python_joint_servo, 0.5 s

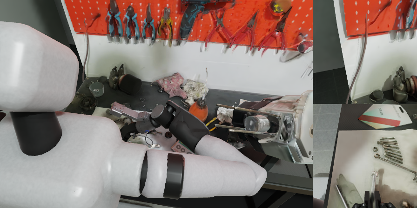R joints 30 53 -57 -116 28 29 43, 289 6 40, -2 75 -66, 100 1 -3, 7. L joints 8 14 -31 -127 -7 47 -43, 463 324 213, 93 -25 -27, -26 -96 -2, 70. Camera -177 -246 769, 68 12 -72, 17 -99 0
right.servo_j([0.523, 0.925, -0.987, -2.019, 0.488, 0.509, 0.757])
right.gripper.move(0.007)
left.servo_j([0.133, 0.251, -0.538, -2.216, -0.116, 0.822, -0.750])
left.gripper.move(0.070)

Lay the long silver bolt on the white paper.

right.servo_j([0.546, 0.914, -1.001, -2.020, 0.472, 0.514, 0.776])
right.gripper.move(0.000)
